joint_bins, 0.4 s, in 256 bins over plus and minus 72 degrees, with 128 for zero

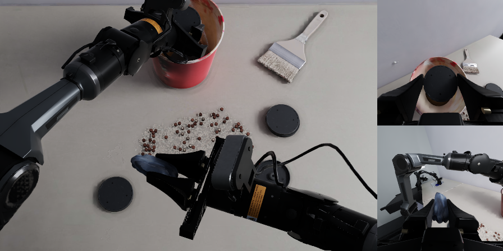R joints 51 73 -29 -31 -40 42, 174 37 285, 32 94 -6, 89 -33 -32, 26. L joints -30 116 -88 0 9 1, 500 9 201, 73 -42 -54, -52 -86 -3, 73. Camera -2 -8 850, 40 1 -92, 0 -100 -1

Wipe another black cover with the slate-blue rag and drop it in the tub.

129 128 128 131 127 130 0 128 131 125 130 129 123 239
